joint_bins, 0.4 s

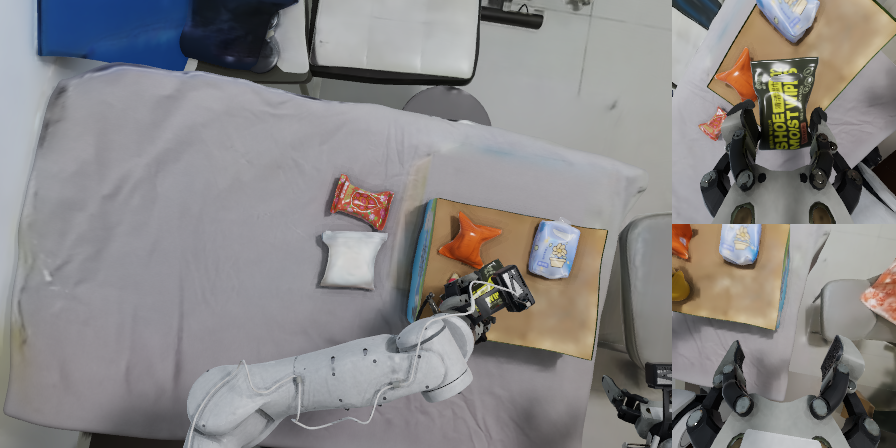R joints -113 -21 126 -122 -17 9 67, 397 -406 248, 56 10 -82, 17 -98 -1, 109. L joints 23 -87 -28 -82 42 13 -74, 477 -120 223, 36 -39 -85, -77 -64 -3, 69. Camera 509 142 1334, 4 0 -100, 19 -98 0

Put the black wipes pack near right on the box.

128 128 128 128 128 128 128 231 120 96 135 166 126 113 140 60
